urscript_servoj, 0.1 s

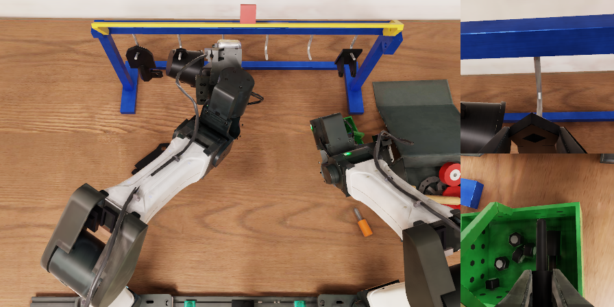R joints 18 93 47 -23 29 90, 333 -237 69, 42 -39 -82, -90 -27 -34, 15. L joints -34 103 67 12 -33 -10, 478 47 219, 94 3 -35, 1 -100 -5, 31. Camera 42 35 898, 34 -1 -94, 0 -100 0
servoj([0.3109, 1.6296, 0.8136, -0.3937, 0.5008, 1.5674]) # right
rq_move(215) # right
servoj([-0.6016, 1.7948, 1.1727, 0.2046, -0.5713, -0.1824]) # left
rq_move(172) # left

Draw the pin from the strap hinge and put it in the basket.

servoj([0.3093, 1.6268, 0.8136, -0.3903, 0.5007, 1.5648]) # right
rq_move(255) # right
servoj([-0.6008, 1.8099, 1.1731, 0.2043, -0.5668, -0.1821]) # left
rq_move(255) # left
